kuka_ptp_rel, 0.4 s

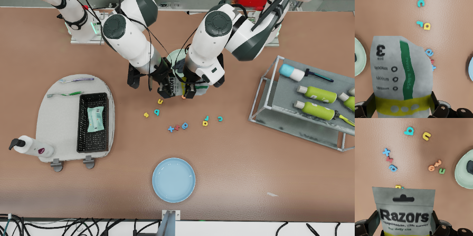R joints 28 19 16 -100 16 135 123, 489 7 281, 1 41 -91, -100 1 -1, 80. L joints -31 18 -10 -97 -7 121 -128, 488 59 278, -1 -16 -99, 100 0 -1, 79. Camera 882 21 1035, -33 0 -95, 0 100 1

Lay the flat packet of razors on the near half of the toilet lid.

R: PTP_REL {A1 0.22, A2 0.00, A3 -0.16, A4 0.09, A5 -0.39, A6 -0.04, A7 0.73}
R: GRIP(39.7)
L: PTP_REL {A1 0.00, A2 0.05, A3 0.00, A4 0.03, A5 0.01, A6 0.01, A7 0.01}
L: GRIP(38.5)
